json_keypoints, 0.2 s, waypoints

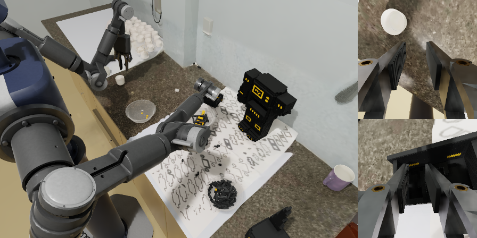R 771 68 51, 55 41 -73, 27 -91 -31, 21. L 453 416 141, -8 3 -100, 66 -75 -7, 26. Camera 83 -656 933, 38 55 -74, 83 -56 0
{"right": {"points": [704.5, 19.4, 138.8, 765.2, 87.0, 57.8, 776.2, 49.6, 45.2]}, "left": {"points": [461.9, 412.4, 260.3, 468.1, 399.1, 139.0, 437.7, 433.3, 142.4]}}

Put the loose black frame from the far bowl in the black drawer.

{"right": {"points": [704.3, 18.1, 137.9, 764.9, 85.9, 56.8, 776.0, 47.9, 44.0]}, "left": {"points": [462.0, 412.2, 260.3, 469.1, 397.9, 138.8, 436.7, 434.4, 142.5]}}
